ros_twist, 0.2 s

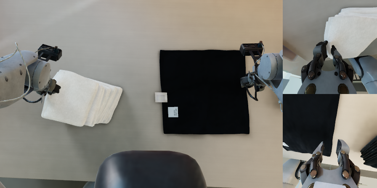R 452 -360 52, -1 9 -100, 12 -99 -9, 41. L 388 317 121, -1 1 -100, -24 -97 0, 9. Camera 189 7 1271, 17 1 -99, 5 -100 0

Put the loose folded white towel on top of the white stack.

right_twist: {linear: {x: 0.000, y: 0.000, z: 0.000}, angular: {x: 0.00, y: 0.00, z: 0.00}}
right_gripper: {position: 0.040}
left_twist: {linear: {x: 0.000, y: 0.000, z: -0.002}, angular: {x: 0.00, y: 0.00, z: 0.00}}
left_gripper: {position: 0.000}
